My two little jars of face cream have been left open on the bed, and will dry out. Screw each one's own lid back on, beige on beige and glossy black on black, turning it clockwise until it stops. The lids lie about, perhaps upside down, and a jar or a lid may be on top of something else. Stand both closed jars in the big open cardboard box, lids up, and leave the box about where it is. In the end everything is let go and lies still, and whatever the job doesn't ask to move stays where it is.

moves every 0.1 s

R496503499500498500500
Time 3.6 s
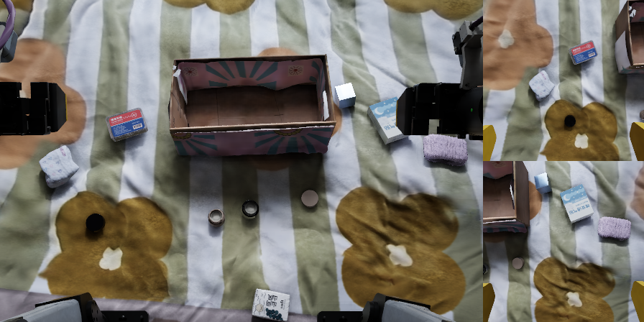C569 R572637326500589545600500500093 L427634324500588548600500500093

R492505499500496499500
R480512498499490498500
R471517497499484497500
R465519495500480496494
R464517494502479496494
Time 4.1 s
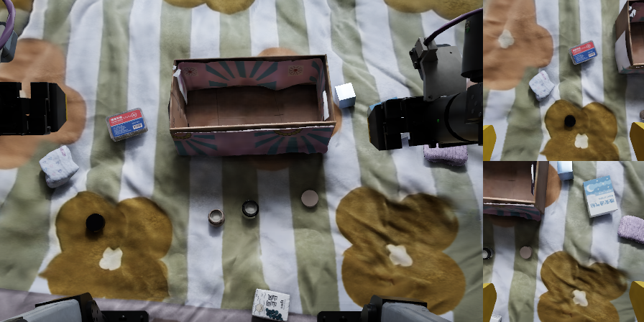C569 R562645324493592539599500517089 L427634324500588548600500500093

R472511496503483496500
R473512497503483496500
R471514498503481496500
R475513498503483496500
R474513498503483496494
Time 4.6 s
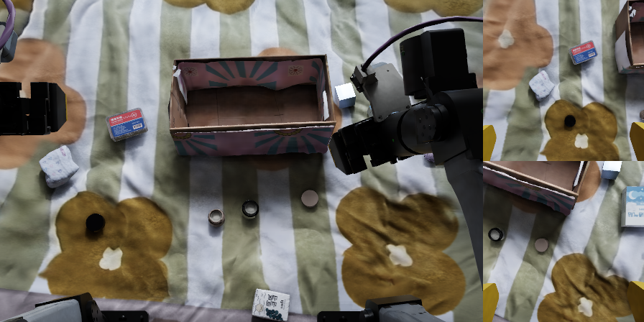C569 R550652322487593535592499539087 L427634324500588548600500500093

R472514498504482496494
R475512498504484496500
R474514497504483496500
R472514499504482495500
R475513498503483496500
